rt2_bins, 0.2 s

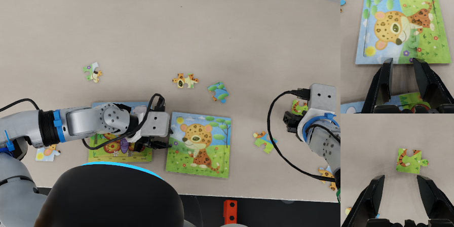R 307 -312 26, 54 -2 -84, -5 -100 0, 49. L 216 -17 15, 1 -74 -67, -100 -2 1, 29. Camera 64 -44 672, 31 4 -95, 14 -99 0

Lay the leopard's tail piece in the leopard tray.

0 131 126 127 128 126 121 102 128 128 128 128 128 128 161
